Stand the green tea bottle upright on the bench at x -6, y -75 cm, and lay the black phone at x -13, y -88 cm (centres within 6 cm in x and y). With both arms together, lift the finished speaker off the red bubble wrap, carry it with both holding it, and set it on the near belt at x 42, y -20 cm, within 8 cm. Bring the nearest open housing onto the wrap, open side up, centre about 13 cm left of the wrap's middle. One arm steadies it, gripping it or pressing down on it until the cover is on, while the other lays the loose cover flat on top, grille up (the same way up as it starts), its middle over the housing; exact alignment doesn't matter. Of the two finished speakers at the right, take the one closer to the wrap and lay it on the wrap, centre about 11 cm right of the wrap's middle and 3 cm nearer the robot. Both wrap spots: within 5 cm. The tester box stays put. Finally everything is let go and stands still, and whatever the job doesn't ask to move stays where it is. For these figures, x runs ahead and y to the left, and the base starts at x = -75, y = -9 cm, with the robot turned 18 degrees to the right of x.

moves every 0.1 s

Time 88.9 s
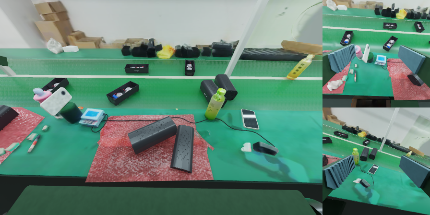C545 R619529284500534594596473510086e687551206 L382530325501562578600497501086e320513219 E500546

B515512498
B515512498
B514512498
B514513498
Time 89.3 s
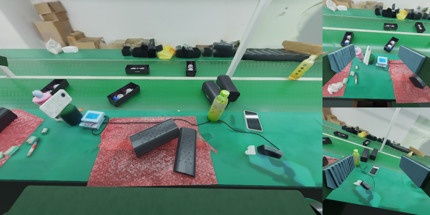C546 R619530282500534594596473509086e686551204 L382531325502562578600497500086e319514220 E500546

B511510498
B507507499
hold
hold
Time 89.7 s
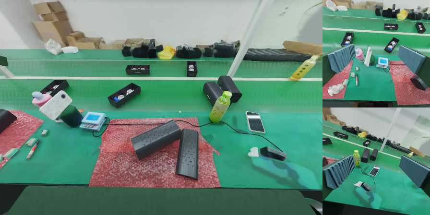C545 R621530282500534594596473510086e688552204 L385531325502562578600497501086e322514219 E500546

hold
hold
R502510508498500501500
R505521516495501502500
R507533524491502504500
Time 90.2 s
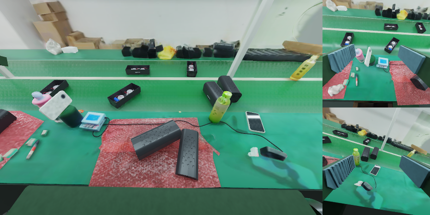C545 R622536286500538592596476510086e689554207 L385531325502562578600497500086e322514219 E500546

R509541530488503506500e508512531
R509544532485503507500e506508526
R509545531483504508500
R509543530482505508500
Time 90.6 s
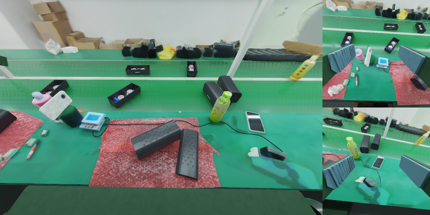C545 R626554299500557582599488508086e691555215 L385531325502562578600497501086e322514219 E500546

R509543530481506507500
R510543529480507507500
R510543528480508507500
R510543528480508506500
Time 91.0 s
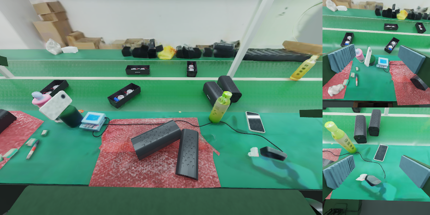C545 R630571312499577563600501500086e689537213 L385531325502562578600497500086e322514219 E500546

R510544527479508505500
R510544527479509505500
R510543527479509504500
R509544527480509503500
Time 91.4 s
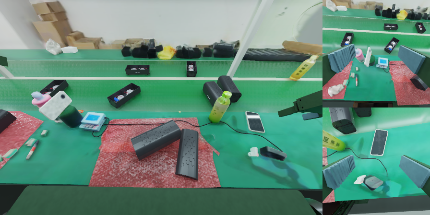C545 R635588324500592538599506485086e683514229 L385531325502562578600497501086e322514219 E500546

R509544528481509502500
R509545528481509502500
R509545529482509502500
R509545529484508501500
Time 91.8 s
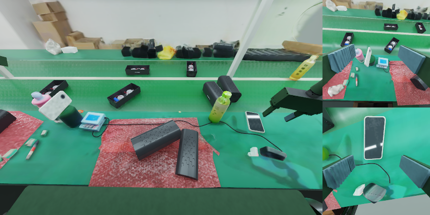C545 R639606336500599513595504470086e675505257 L385531325502562578600497501086e322514219 E500546

R509545529486507500500
R507537523489505500500
R505529517493503500500
R503515509497501500500
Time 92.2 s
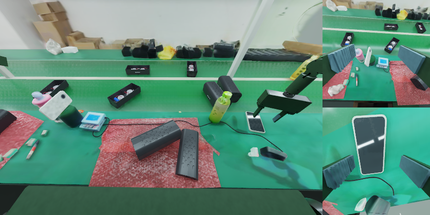C545 R642619345500600501593500464086e670509276 L385531325502562578600497501086e322514219 E500546

R501505502
hold
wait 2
R494508504
R488517508499499500500
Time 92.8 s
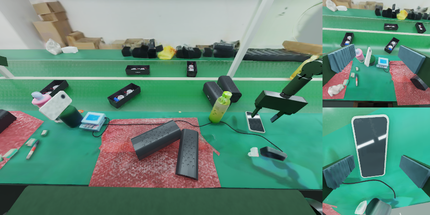C545 R641622347500600500593500464086e669510279 L385531325502562578600497500086e322514219 E500546

R490522506
R494523503
R497519501
R499514500
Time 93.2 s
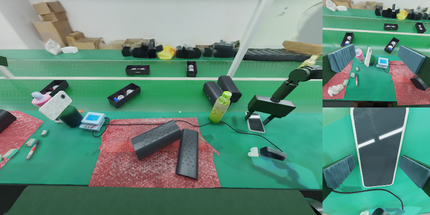C545 R638630348500600499594500465086e667513284 L385531325502562578600497501086e322514219 E500546

R500507499
R501502500
hold
hold
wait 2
